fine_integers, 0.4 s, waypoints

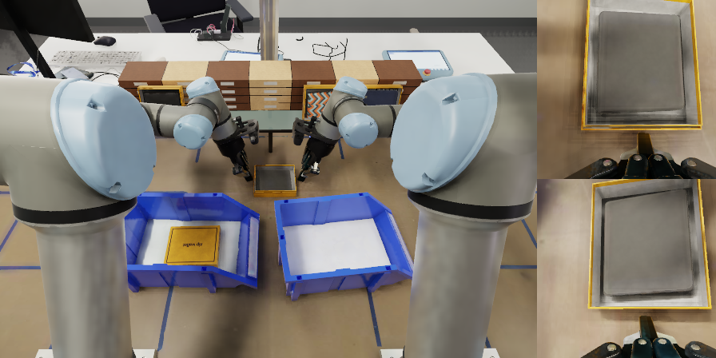R 585 -103 28, -18 34 -92, 98 1 -19, 0. L 586 60 28, -18 -34 -92, -98 -1 19, 0. Camera 0 0 759, 62 0 -78, 0 -100 0
58539,-10291,2801,-19781,-19222,-1485,0,58625,5953,2762,19901,-19111,1531,0

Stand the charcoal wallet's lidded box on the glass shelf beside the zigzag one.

58731,-10434,2105,-19402,-18406,-270,2,58705,6056,2078,19453,-18332,254,1
